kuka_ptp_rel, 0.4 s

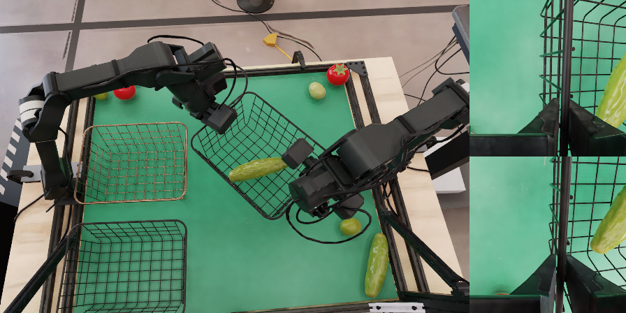R joints 25 91 87 -85 12 -16, -87 -194 193, 17 12 -98, 73 65 21, 6. L joints 17 114 108 -64 14 -30, 93 14 180, -13 -40 -91, -69 -63 37, 3. Camera -278 -10 867, 37 -2 -93, -8 -100 -1

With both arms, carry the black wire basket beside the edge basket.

R: PTP_REL {A1 5.58, A2 0.12, A3 0.18, A4 -0.02, A5 -0.16, A6 -2.18}
R: GRIP(0.0)
L: PTP_REL {A1 -9.42, A2 -6.87, A3 -9.08, A4 4.75, A5 -7.05, A6 -15.77}
L: GRIP(0.0)
